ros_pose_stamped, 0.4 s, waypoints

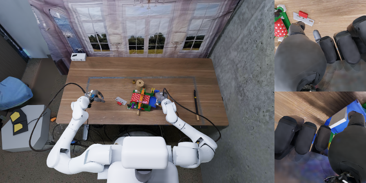R 486 -141 89, -1 -6 -100, -98 20 0, 50, tips -72 -131 235, -67 -190 235, -26 -135 139, -12 -143 129, 5 -151 122. L 447 291 181, -17 -41 -90, 82 45 -36, 25, tips -68 151 218, -67 184 218, -32 147 125, -13 153 117, 9 153 118. Camera -107 31 1335, 48 0 -88, 1 -100 1
right_pose: {position: {x: 0.4856, y: -0.1412, z: 0.0889}, orientation: {x: 0.630, y: -0.776, z: 0.020, w: 0.025}}
right_gripper: {position: 0.0496}
right_thumb: {thumb_x: -0.0717, thumb_y: -0.1308, thumb_z: 0.2350}
right_index: {index_x: -0.0672, index_y: -0.1900, index_z: 0.2352}
right_middle: {middle_x: -0.0260, middle_y: -0.1349, middle_z: 0.1388}
right_ring: {ring_x: -0.0117, ring_y: -0.1435, ring_z: 0.1288}
right_little: {little_x: 0.0054, little_y: -0.1509, little_z: 0.1224}
left_pose: {position: {x: 0.4474, y: 0.2910, z: 0.1812}, orientation: {x: 0.474, y: 0.851, z: -0.224, w: 0.026}}
left_gripper: {position: 0.0248}
left_thumb: {thumb_x: -0.0679, thumb_y: 0.1510, thumb_z: 0.2178}
left_index: {index_x: -0.0672, index_y: 0.1837, index_z: 0.2176}
left_middle: {middle_x: -0.0316, middle_y: 0.1468, middle_z: 0.1249}
left_ring: {ring_x: -0.0130, ring_y: 0.1533, ring_z: 0.1169}
left_little: {little_x: 0.0087, little_y: 0.1527, little_z: 0.1184}

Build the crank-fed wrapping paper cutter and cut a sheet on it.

right_pose: {position: {x: 0.4845, y: -0.1399, z: 0.1168}, orientation: {x: 0.630, y: -0.776, z: 0.020, w: 0.025}}
right_gripper: {position: 0.0525}
right_index: {index_x: -0.0669, index_y: -0.1893, index_z: 0.2351}
right_ring: {ring_x: -0.0118, ring_y: -0.1436, ring_z: 0.1287}
left_gripper: {position: 0.0267}
left_thumb: {thumb_x: -0.0676, thumb_y: 0.1516, thumb_z: 0.2177}
left_index: {index_x: -0.0669, index_y: 0.1830, index_z: 0.2174}
left_middle: {middle_x: -0.0316, middle_y: 0.1469, middle_z: 0.1248}
